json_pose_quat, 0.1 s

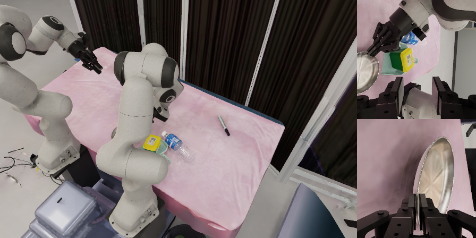R 304 35 38, -70 36 -62, -54 29 79, 4. L 314 249 322, 4 -86 -50, 3 -50 86, 30. Camera -312 -667 1160, 53 37 -76, 58 -82 0
{"right": {"position": [0.304, 0.035, 0.038], "rotation": [0.230, 0.465, -0.769, -0.373], "gripper": 0.004}, "left": {"position": [0.314, 0.249, 0.322], "rotation": [0.498, 0.867, 0.023, 0.012], "gripper": 0.030}}

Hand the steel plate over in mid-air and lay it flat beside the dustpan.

{"right": {"position": [0.303, 0.034, 0.036], "rotation": [0.231, 0.466, -0.768, -0.373], "gripper": 0.000}, "left": {"rotation": [0.497, 0.867, 0.023, 0.013]}}
